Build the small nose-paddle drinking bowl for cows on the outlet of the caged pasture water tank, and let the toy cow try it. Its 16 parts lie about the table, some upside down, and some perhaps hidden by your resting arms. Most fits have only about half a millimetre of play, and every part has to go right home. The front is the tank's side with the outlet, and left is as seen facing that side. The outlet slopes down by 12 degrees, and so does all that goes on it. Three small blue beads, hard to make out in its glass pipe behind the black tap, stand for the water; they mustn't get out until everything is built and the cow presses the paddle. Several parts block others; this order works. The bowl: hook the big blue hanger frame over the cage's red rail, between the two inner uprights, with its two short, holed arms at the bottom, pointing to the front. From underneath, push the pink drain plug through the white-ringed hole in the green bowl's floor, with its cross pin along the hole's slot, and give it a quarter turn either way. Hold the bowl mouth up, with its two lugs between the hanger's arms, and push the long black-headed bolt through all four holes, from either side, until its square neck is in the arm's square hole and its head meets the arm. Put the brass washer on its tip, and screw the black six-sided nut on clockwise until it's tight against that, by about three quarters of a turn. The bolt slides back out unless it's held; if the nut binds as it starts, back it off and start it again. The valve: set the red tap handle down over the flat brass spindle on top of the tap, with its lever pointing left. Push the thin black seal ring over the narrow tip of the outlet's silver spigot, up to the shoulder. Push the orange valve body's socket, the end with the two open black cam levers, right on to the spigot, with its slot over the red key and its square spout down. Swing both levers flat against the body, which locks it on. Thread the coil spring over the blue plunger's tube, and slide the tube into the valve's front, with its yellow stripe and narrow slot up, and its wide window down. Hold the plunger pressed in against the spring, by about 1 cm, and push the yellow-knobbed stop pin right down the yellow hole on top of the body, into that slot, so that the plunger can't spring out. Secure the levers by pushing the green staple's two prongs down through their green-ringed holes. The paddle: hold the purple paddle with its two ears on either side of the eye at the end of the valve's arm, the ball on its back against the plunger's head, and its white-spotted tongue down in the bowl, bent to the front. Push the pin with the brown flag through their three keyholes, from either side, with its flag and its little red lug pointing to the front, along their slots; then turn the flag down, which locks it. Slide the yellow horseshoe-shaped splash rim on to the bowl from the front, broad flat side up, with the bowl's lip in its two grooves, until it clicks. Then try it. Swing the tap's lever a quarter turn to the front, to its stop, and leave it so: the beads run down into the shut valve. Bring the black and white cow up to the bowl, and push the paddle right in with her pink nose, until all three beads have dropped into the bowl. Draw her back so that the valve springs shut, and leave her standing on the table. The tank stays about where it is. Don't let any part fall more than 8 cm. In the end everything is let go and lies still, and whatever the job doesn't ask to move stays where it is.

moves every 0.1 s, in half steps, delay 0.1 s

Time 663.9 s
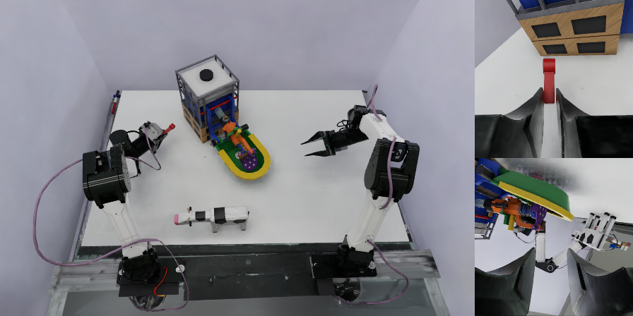C559 R567713389423564508525541412036 L442723415566510575567538436012

L562434456551522536490
L561440454551522534490
L560444456551520534490
L560446458550520532490
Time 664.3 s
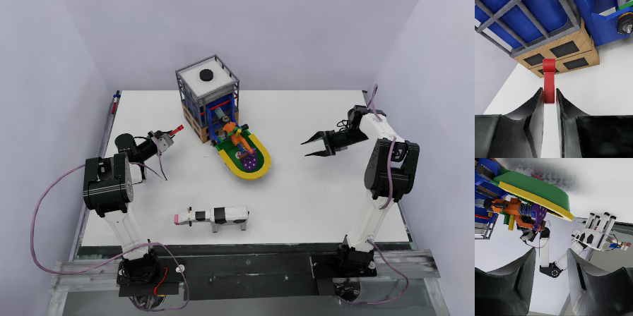C559 R567713389423564508525541412036 L452716408573506568551561440012

L560446464552518531490
L561446468554516531490
L562448474554512529490
L565450477554510529490
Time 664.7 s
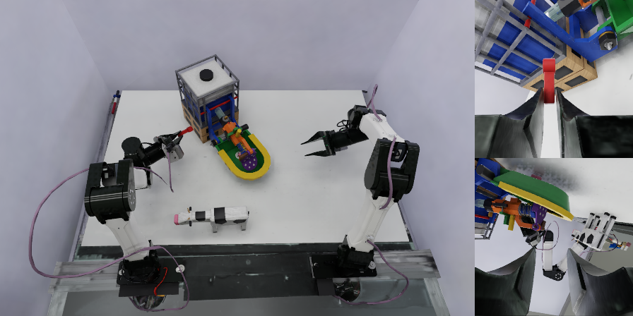C559 R567713389423564508525541412036 L462710403579503561535580451012

L565450488553506527490
L563448496555502527490
L559450507555494527490
L559452516555488525490
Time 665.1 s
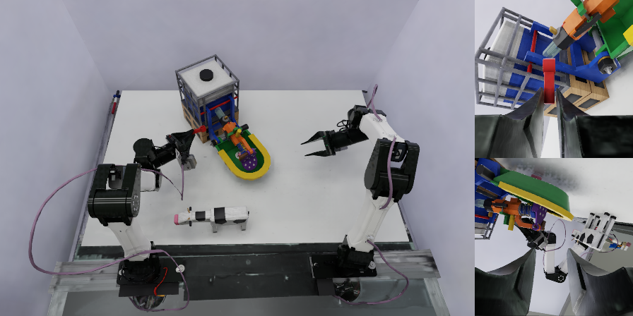C559 R567713389423564508525541412036 L474705401584500555521593469012

L555450527553482525490
L551448536555476525490
L545452547553470527490
L538462551547466526490
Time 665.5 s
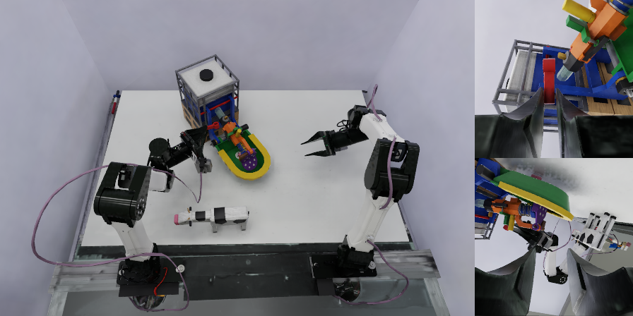C559 R567713389423564508525541412036 L485699402582496556509599493012

L520480545533470519490
L512500544527470521490
L506510544523470521490
L509510539521472522490
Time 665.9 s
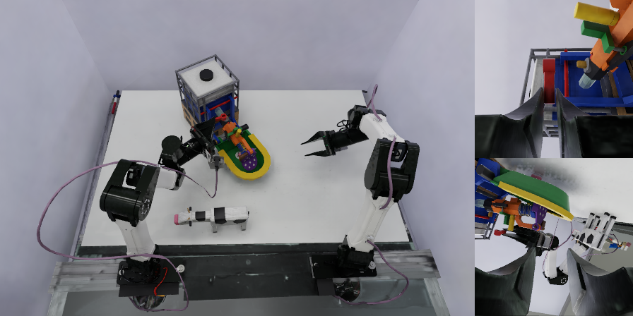C559 R567713389423564508525541412036 L490696406577495563498599511012

L507514533514478515490
L500516529510482510490
L494518528505486505490
L495520524505488503490
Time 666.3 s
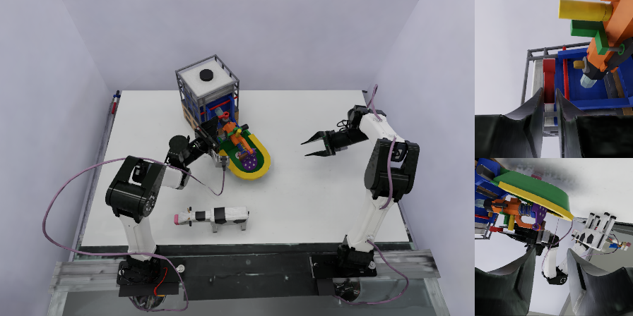C559 R567713389423564508525541412036 L492699409574497568489598515012

L498512521506490501490
L502504520508490500490
L502496516508492498490
L501490514510494498490
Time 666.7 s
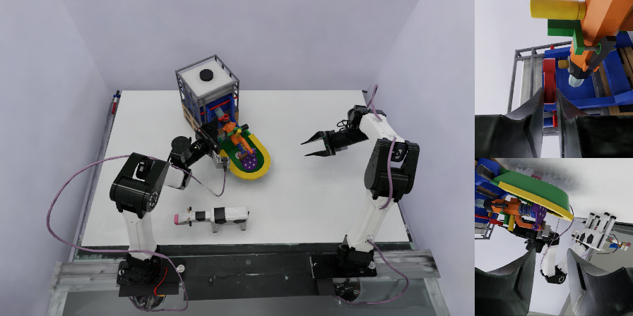C559 R567713389423564508525541412036 L492703410572500569487598514012

L498484511509494496490
L498484511507494496490
L498486511507494496490
L498488511507494496490
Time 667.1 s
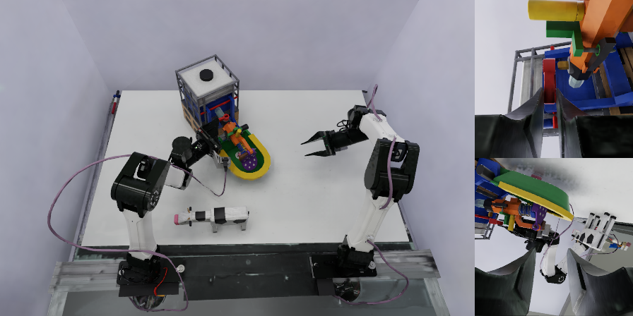C559 R567713389423564508525541412036 L492703411572499569487598516012

L498490509505494497490
L499494506
L498496502
L498496502
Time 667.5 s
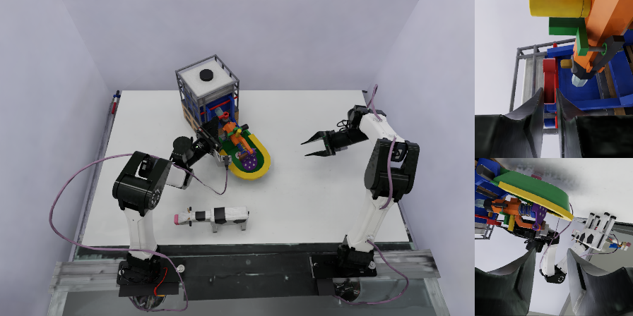C559 R567713389423564508525541412036 L492701412570496571487598518012

hold
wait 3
L502506500
L504508501
L505510503
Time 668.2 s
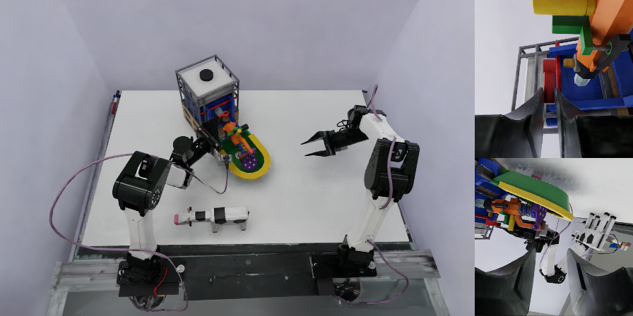C559 R567713389423564508525541412036 L492701412570496571487598518012

L507508503
L502506502500498498490
L498504502
L497504503
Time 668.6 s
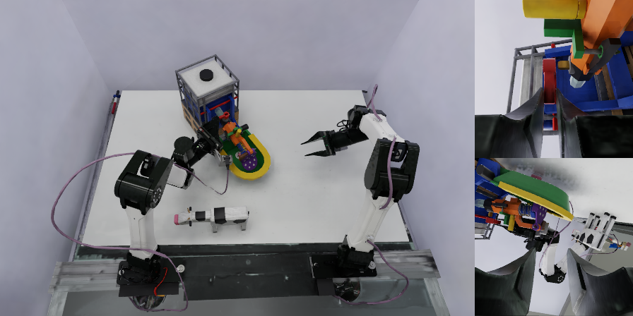C559 R567713389423564508525541412036 L492703413570496571487598518012

L496504501
hold
hold
hold
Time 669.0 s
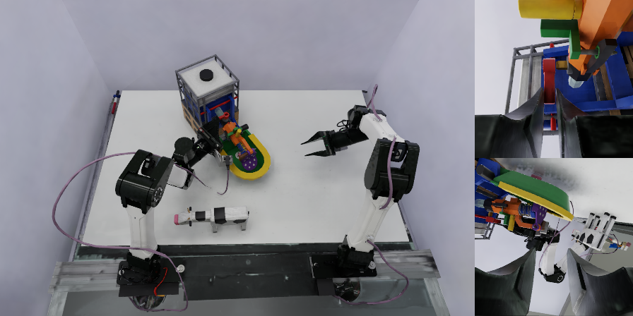C559 R567713389423564508525541412036 L492703413570496572487598518012

hold
hold
hold
hold
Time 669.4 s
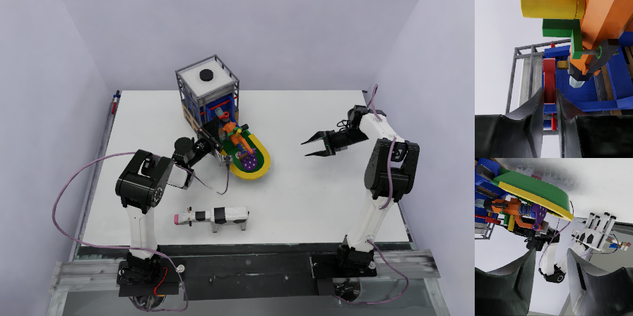C559 R567713389423564508525541412036 L492703413570496572488598518012

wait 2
L500506500
L500508500
L500510502
L498510502
L500510502
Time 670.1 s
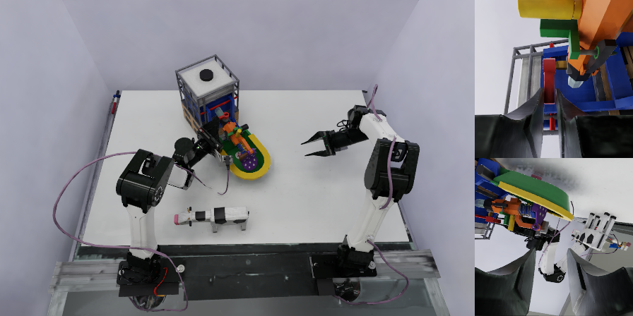C559 R567713389423564508525541412036 L492704413570496572488598518012

L500508502
L500512502
L498516502
L501520504
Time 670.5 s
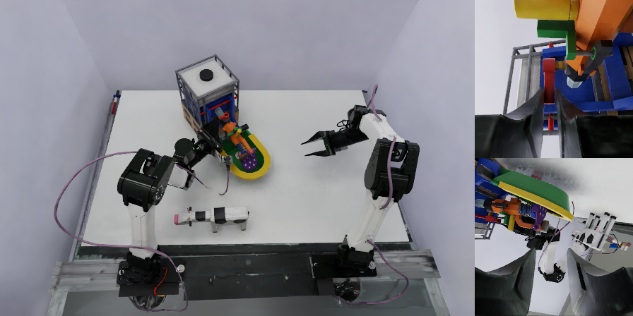C559 R567713389423564508525541412036 L492704413570494572488598519012

L501522504
L501526504
L499528504495500503490
L498532502491500504490
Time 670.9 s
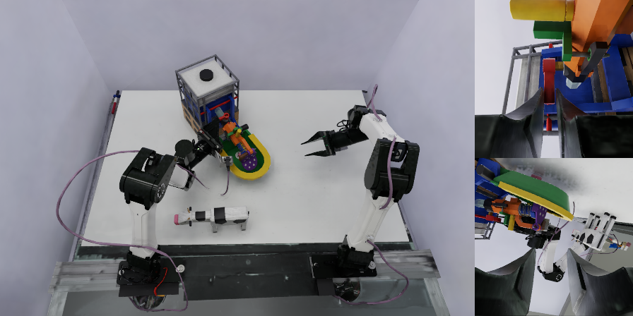C559 R567713389423564508525541412036 L492705413570493571489597520012

L498536502489500505490
L498534502489500505490
L498534502489500505490
L498534502489500505490
L498534502489500505490
L498534502489500505490
L498532502489500505490
L498530502491500504490
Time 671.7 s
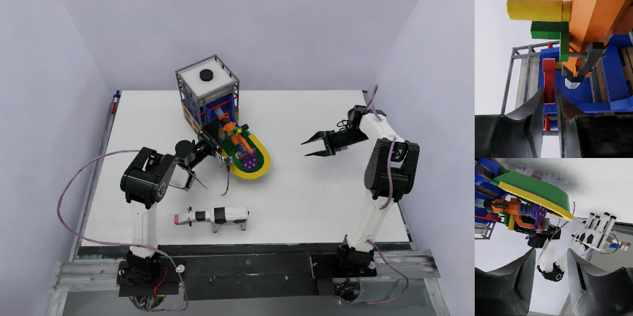C559 R567713389423564508525541412036 L492706413570493571489597520012

L498528502491500504490
L498528502491500504490
L498526502490500502490
L498526502490500502490
L498522500492500502490
L498522500492500502490
L498522500492500502490
L500520500492500502490
L498520500492500502490
L498520500492500502490
L500520500492500502490
L500520500492500502490
L498520500492500502490
L498520500492500502490
L500520500492500502490
L500520500492498502490
L498520500492498502490
L502516500490498502490
L503510497489498505490
L503506497489496505490
L503502497487494507490
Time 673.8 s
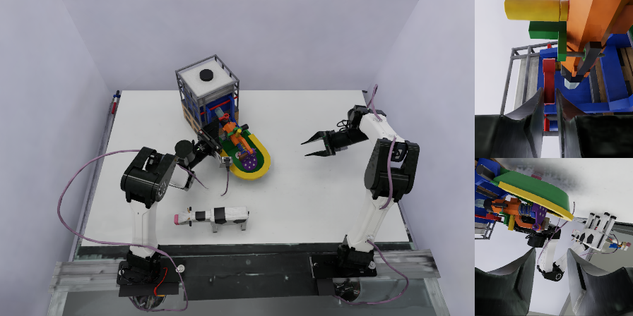C559 R567713389423564508525541412036 L492706413570494571489597520012

L500506498489494507490
L494512501491494506490
L492514502493494504490
L496516501495494503490
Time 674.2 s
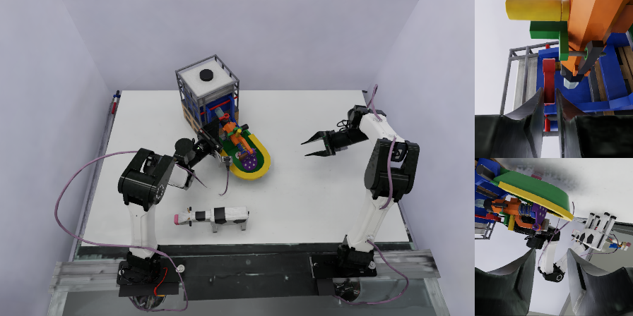C559 R567713389423564508525541412036 L492706413570496571487598518012

L498518500494496501490
L498520500494496501490
L498524500494496501490
L496526501494496501490
L496530501492494502490
L494532501491494504490
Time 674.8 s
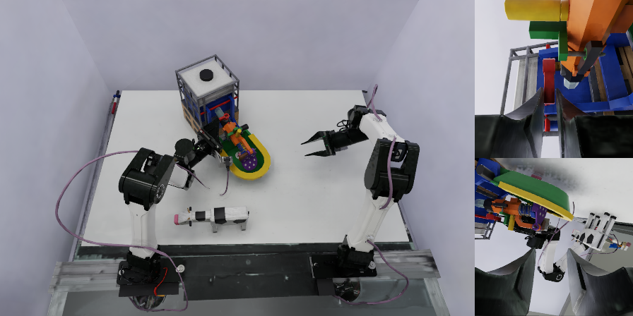C559 R567713389423564508525541412036 L492706413570495571487597519012

L496532501489494505490
L494532501489494505490
L496532501489494505490
L494532501489494505490
L496532501489494505490
L496532501489494505490
L494532501489494505490
L494532501489494505490
L494532501489494505490
L496532501488494503490
L494532501488494503490
L494532501488494503490
L496532501488494503490
L498526500488496503490
L500518500488496501490
L500514500490496500490
L502508500489496498490
L502504500489496498490
L502500500489496498490
L498502502489496498490
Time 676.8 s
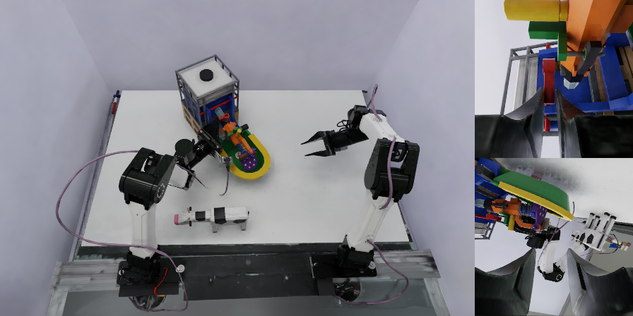C559 R567713389423564508525541412036 L492706413570495571487597519012

L495504503491496498490
L495504503491496498490
L495506505491496498490
L497508505493496497490
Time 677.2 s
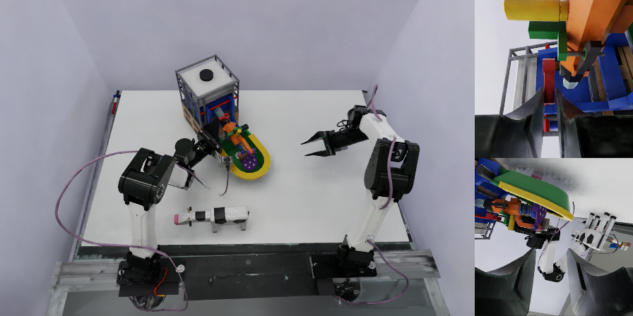C559 R567713389423564508525541412036 L492706413570496571487598518012

L497508505493496497490
L497510503494496499490
L497510503496496499490
L497512503496496499490
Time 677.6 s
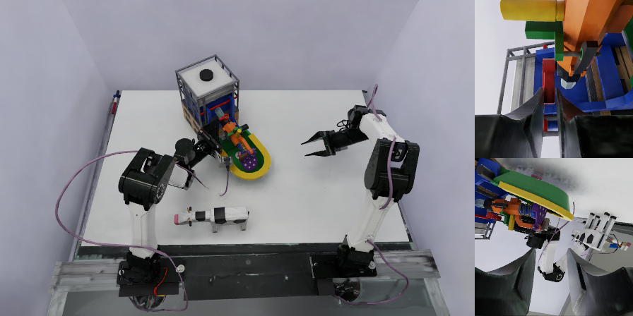C559 R567713389423564508525541412036 L492707413570497572487598517012

L497512503
L497510503
L497508503
L497508503
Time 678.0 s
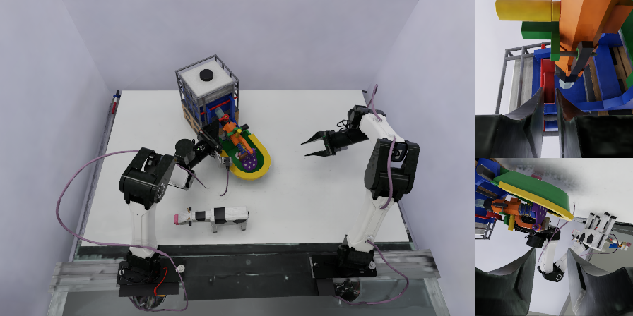C559 R567713389423564508525541412036 L492707413570497572487598517012

L497508503
L497508503
L497508503
L497508503
L497508503
L497508503
L497508503
L497508503
L497508503
L497508503
L498504500498498500490
L500502500500500500490
L500502500500500500522
L500502500500500500522
L500500500500500500519
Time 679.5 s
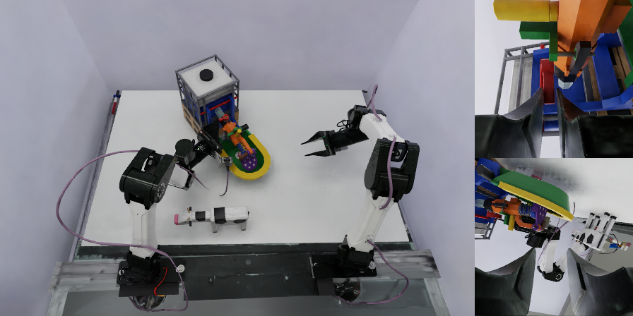C559 R567713389423564508525541412036 L492710414570500572486598514033

L502482498
L502480498505500497500
L503480497505500497500
L503480497
L493482489
L488484482
L486486483
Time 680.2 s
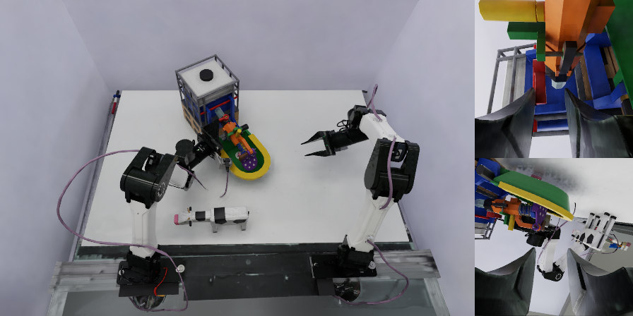C559 R567713389423564508525541412036 L492710413570500571486598514034

L482486482
L478484482
L473484481
L472484484506498499500
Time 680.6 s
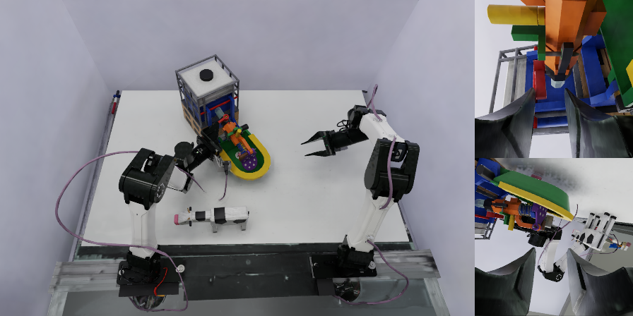C559 R567713389423564508525541412036 L491711410571501571486598513034

L470482486506496499500
L470482486506496499500
L475482489506496499500
L483464496512498497500
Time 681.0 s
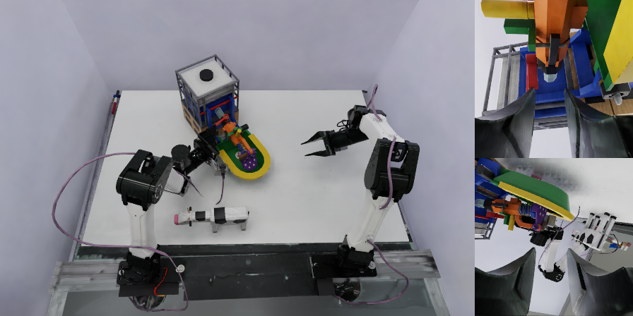C559 R567713389423564508525541412036 L487718408570509571483599503033

L498426502527500494500
L503414503533502491500
L503410503535502490500
L503410503535502490500
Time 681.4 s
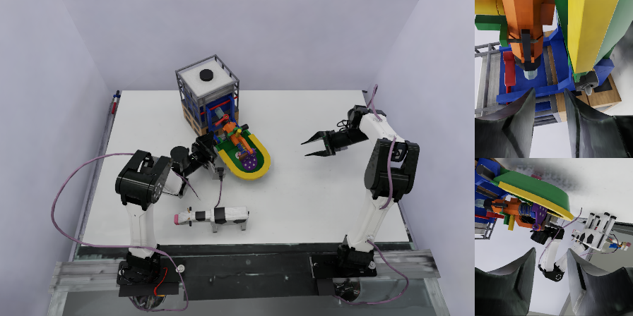C559 R567713389423564508525541412036 L486720407569512571483598500033

L501410504535500492500
L501414504533500493500
L501420504529500493500
L500428502527500494500
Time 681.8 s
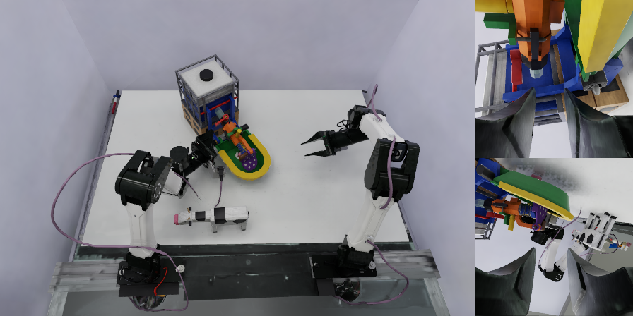C559 R567713389423564508525541412036 L486716408569507572484599505033

L500444502521500495500
L500464502516500497500
L500484500508500498500
L500494500
